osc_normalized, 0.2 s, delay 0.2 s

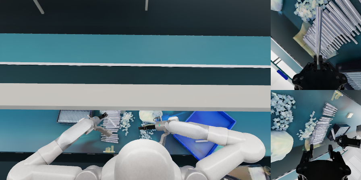R 285 -23 210, 10 66 -74, -35 72 60, 40. L 386 247 139, 49 -28 -82, -49 69 -53, 6. Camera 67 26 1244, 43 0 -90, 1 -100 0

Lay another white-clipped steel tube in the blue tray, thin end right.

[0.000, 0.000, 0.000, 0.000, 0.000, 0.000, -0.17, -0.156, -0.502, 0.175, -0.164, -0.111, -0.329, 1.00]
